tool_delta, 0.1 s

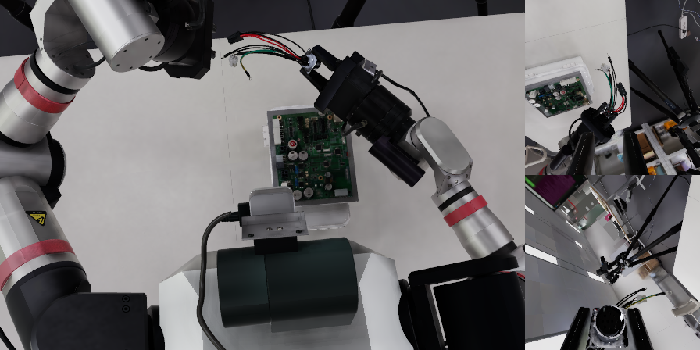R 88 944 346, -74 7 67, -39 77 -51, 33. L -80 782 321, 34 91 23, 6 -26 96, 25. Camera 1212, 0 99 15, 100 0 0

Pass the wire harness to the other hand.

R499502500500500501467 L500500500500500500501
